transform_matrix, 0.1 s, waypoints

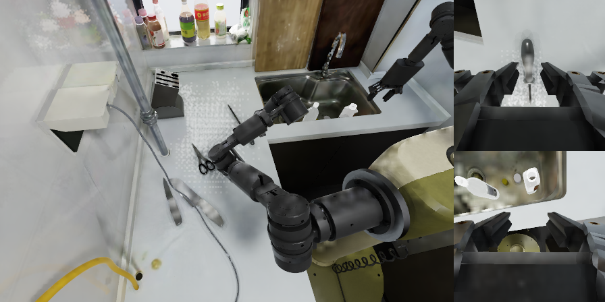R 447 -315 338, 12 -4 -99, -32 -95 0, 58. L 481 279 252, 34 10 -94, -8 99 7, 36. Camera -79 558 1008, 54 -16 -82, -28 -96 0
right matrix: 0.940 -0.320 0.122 0.447 -0.317 -0.947 -0.044 -0.315 0.130 0.003 -0.992 0.338; gripper: 0.058
left matrix: -0.938 -0.082 0.337 0.481 -0.052 0.994 0.096 0.279 -0.343 0.073 -0.936 0.252; gripper: 0.036

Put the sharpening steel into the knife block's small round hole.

right matrix: 0.938 -0.325 0.118 0.447 -0.322 -0.946 -0.043 -0.315 0.126 0.002 -0.992 0.338; gripper: 0.059
left matrix: -0.905 -0.102 0.413 0.489 -0.052 0.990 0.129 0.277 -0.422 0.096 -0.901 0.256; gripper: 0.038
